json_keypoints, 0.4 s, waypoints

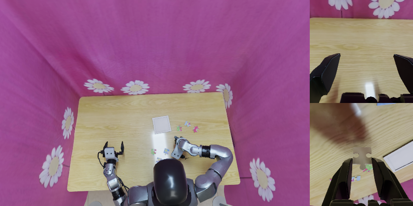R 255 -97 56, 29 2 -96, 52 84 18, 28. L 271 278 99, 94 -9 -31, -9 -100 2, 82. Camera 53 55 1151, 39 -3 -92, -9 -100 -1
{"right": {"points": [219.7, -100.3, 170.7, 242.6, -117.3, 51.7, 267.3, -77.4, 60.3]}, "left": {"points": [157.8, 289.4, 137.2, 266.4, 227.6, 100.3, 275.9, 328.9, 98.6]}}

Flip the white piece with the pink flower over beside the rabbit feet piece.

{"right": {"points": [209.5, -112.4, 152.0, 269.6, -142.1, 50.8, 283.3, -109.1, 55.7]}, "left": {"points": [158.0, 289.4, 137.1, 266.7, 227.5, 100.3, 276.1, 328.9, 98.6]}}
